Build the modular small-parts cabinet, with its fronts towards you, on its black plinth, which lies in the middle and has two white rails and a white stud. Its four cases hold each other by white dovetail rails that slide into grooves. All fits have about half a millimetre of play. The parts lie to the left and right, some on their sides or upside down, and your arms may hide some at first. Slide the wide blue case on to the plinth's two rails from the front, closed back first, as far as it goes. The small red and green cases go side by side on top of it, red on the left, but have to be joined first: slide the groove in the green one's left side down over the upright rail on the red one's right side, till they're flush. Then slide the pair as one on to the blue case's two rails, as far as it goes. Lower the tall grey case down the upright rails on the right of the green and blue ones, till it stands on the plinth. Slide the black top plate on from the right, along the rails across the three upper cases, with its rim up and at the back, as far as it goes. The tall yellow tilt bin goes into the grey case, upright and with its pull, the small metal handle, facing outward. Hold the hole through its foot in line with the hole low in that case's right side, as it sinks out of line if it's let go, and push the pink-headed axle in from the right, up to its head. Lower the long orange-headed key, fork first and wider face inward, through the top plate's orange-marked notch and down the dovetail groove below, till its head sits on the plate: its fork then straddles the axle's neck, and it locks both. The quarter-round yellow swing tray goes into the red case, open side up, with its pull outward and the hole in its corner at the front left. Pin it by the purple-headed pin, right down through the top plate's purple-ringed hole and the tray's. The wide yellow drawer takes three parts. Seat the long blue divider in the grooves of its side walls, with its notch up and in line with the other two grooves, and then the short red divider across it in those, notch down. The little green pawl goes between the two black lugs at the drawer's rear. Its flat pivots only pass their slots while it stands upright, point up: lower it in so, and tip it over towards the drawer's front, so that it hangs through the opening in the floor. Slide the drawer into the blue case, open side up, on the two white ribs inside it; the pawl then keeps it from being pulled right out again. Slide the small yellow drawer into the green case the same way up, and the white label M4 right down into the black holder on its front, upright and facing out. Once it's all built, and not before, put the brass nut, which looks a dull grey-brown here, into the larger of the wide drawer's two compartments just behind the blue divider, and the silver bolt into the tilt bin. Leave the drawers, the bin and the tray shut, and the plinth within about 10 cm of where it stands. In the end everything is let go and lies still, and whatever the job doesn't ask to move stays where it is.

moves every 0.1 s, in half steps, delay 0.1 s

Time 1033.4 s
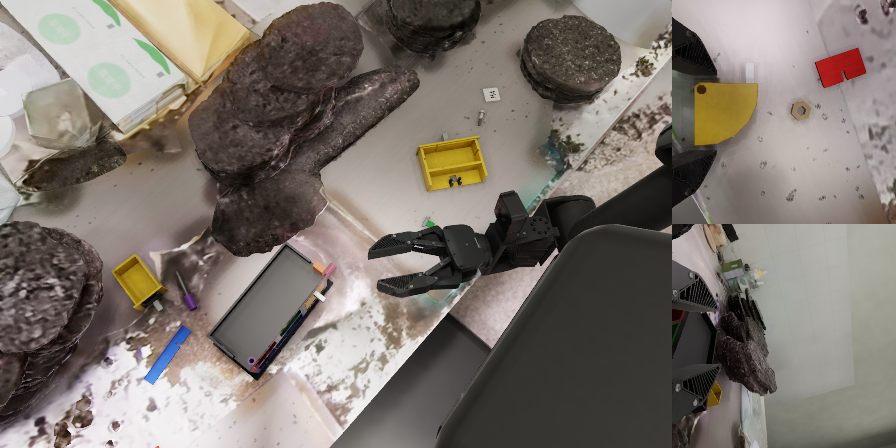C572 R514684295402491480479524595049e620632313 L446736191492597525596500530070e448593145

L501502499500500500460
L501500499500500500460
L500500500500500500460
L500500500500500500460
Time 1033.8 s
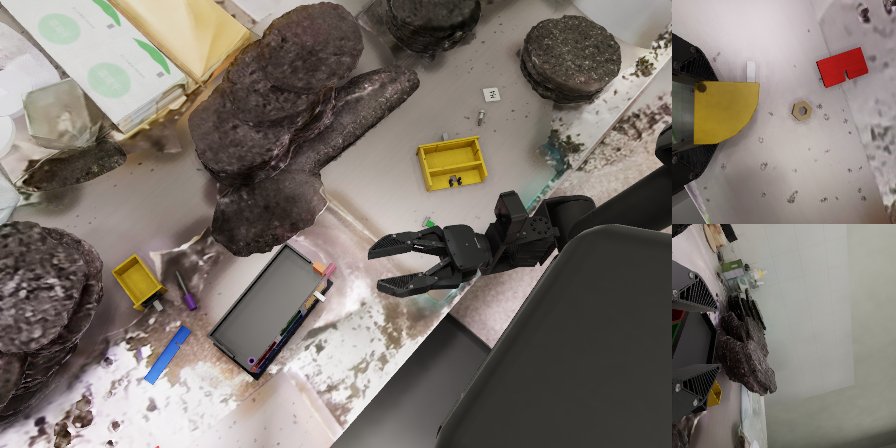C572 R514684295402491480479524595049e620632313 L446736191492597525596500530051e448593145

L501500501500500500460
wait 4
R473496493 L503470506500498497490
R446494490 L506440511503498494490
R446490490 L500442520506498497490
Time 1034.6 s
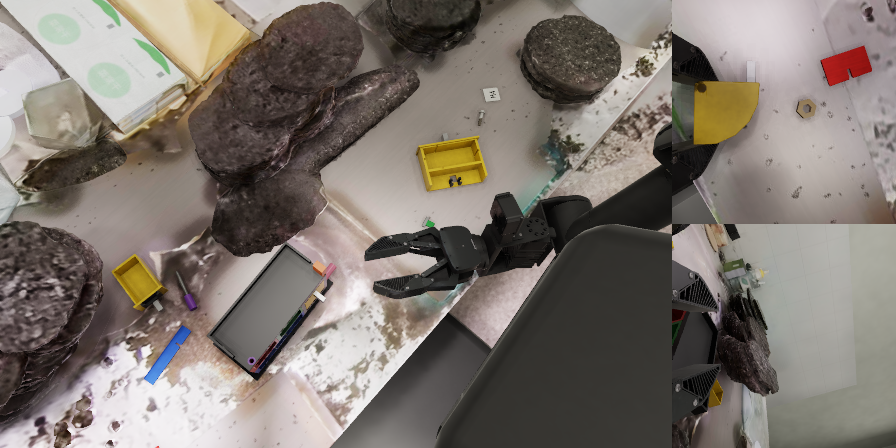C572 R509684293402492480478525594049e619633313 L448731190495597524595498530051e451591141

R450490494 L498442528507498496490
R449492492 L503432528507498493490
R445488491 L500424531507496493490
R465490496 L498452523506498497490
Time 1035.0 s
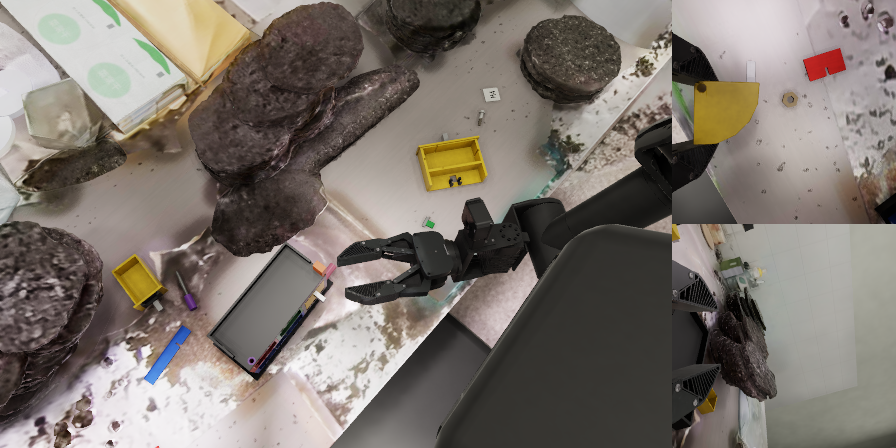C572 R499683291402491480478525594049e615635314 L450719194500596526594491532051e461587132

R486494500 L498452523507498496490
R497498503 L506438520506498491490
L503426528507498493490
L499452521506500497490e514482491
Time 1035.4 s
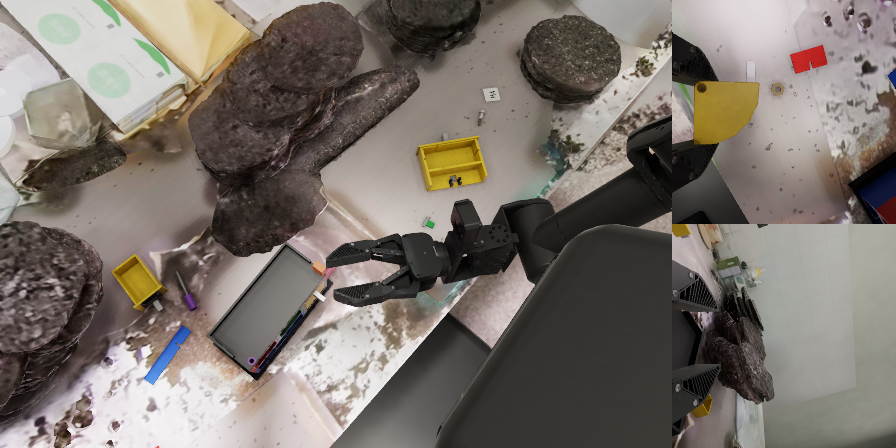C572 R497683291402491480478525594049e614636314 L451707198505595530593485532051e467584127

L499452518506498497490e513482493
L507440515504498493490
L506428523506498491490
L499454518
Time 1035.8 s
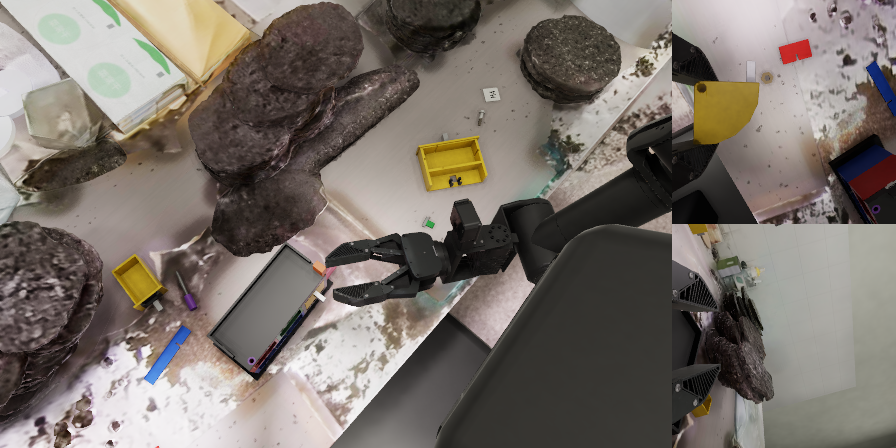C572 R497682291402491480478525594049e614636314 L453696201510594532592479533051e471582125

L497452520504500499490
L506438520504498493490
L503426525507498493490
L497454517
